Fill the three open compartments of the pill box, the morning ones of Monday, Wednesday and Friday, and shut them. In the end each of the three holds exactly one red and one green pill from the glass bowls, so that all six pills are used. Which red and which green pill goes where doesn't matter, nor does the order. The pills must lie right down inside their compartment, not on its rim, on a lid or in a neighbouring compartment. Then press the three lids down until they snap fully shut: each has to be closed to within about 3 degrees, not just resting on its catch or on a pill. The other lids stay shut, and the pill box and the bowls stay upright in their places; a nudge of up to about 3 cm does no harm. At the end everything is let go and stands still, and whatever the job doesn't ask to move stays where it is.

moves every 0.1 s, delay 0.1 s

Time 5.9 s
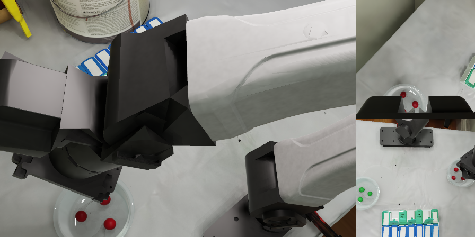C563 R472617289449585516527499596006

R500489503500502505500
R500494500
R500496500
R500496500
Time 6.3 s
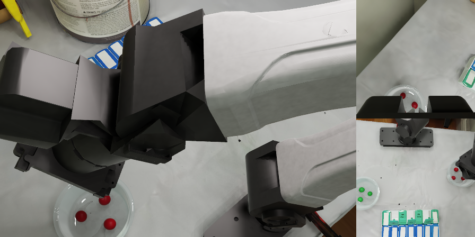C563 R472616290446583516529500596006

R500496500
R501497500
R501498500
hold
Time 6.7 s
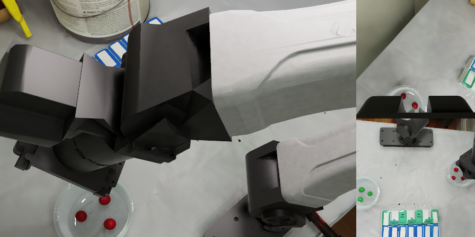C563 R471615290445582516529501596006

hold
hold
R503499497498504495500
R504499493495507490500
R506498486490514481513
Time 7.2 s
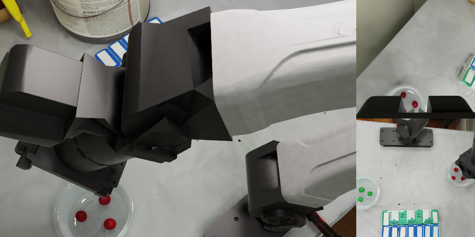C563 R472615289447583516531501595006

R508497480487519475513
R513500477485522472513
R518503475483523471505
R519515479486518476506
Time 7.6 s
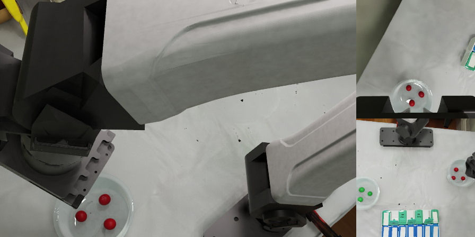C563 R472614285469594514547502588025

R516525483489513483500
R511523489493508490500
R506519492496504495500
R500512495497502498500
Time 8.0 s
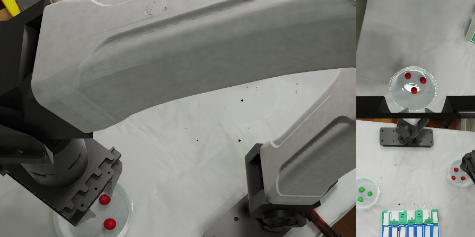C563 R476619281488599509558500581027

R497508496
R497506496
R498506496
R498506496
